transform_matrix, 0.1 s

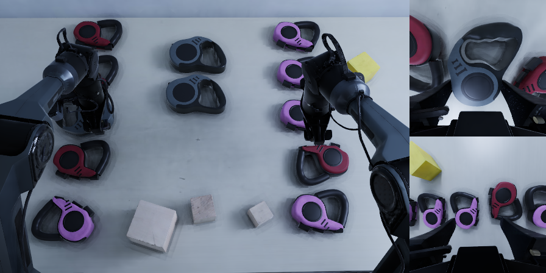R 377 -258 101, 9 -21 -97, -100 3 -9, 99. L 424 255 28, -1 8 -100, 97 23 1, 99. Camera 1 5 851, 40 -2 -92, 0 -100 2
right matrix: -0.046 -0.995 0.086 0.377 -0.977 0.027 -0.213 -0.258 0.209 -0.094 -0.973 0.101; gripper: 0.099
left matrix: -0.230 0.973 -0.009 0.424 0.970 0.230 0.083 0.255 0.083 0.010 -0.997 0.028; gripper: 0.099

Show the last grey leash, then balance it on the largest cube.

right matrix: 0.047 -0.999 0.027 0.323 -0.967 -0.052 -0.249 -0.293 0.250 -0.014 -0.968 0.092; gripper: 0.100
left matrix: -0.223 0.975 -0.013 0.422 0.970 0.224 0.091 0.258 0.092 0.008 -0.996 0.023; gripper: 0.100
